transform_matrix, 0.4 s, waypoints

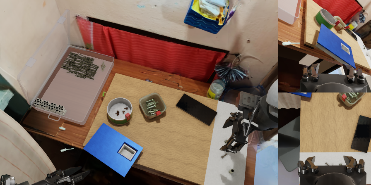R 288 -301 183, 9 15 -99, 84 -54 -1, 79. L 339 168 72, 26 -86 -45, -53 -51 67, 65. Camera 123 27 896, 49 -14 -86, -27 -96 0
right matrix: 0.534 0.841 0.088 0.288 0.828 -0.541 0.146 -0.301 0.170 -0.005 -0.985 0.183; gripper: 0.079
left matrix: 0.803 -0.535 0.262 0.339 -0.063 -0.514 -0.855 0.168 0.592 0.671 -0.446 0.072; gripper: 0.065

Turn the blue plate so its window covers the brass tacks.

right matrix: 0.534 0.841 0.088 0.288 0.828 -0.541 0.146 -0.300 0.170 -0.005 -0.985 0.183; gripper: 0.080
left matrix: 0.466 -0.884 0.027 0.346 -0.661 -0.368 -0.654 0.162 0.588 0.287 -0.756 0.089; gripper: 0.066
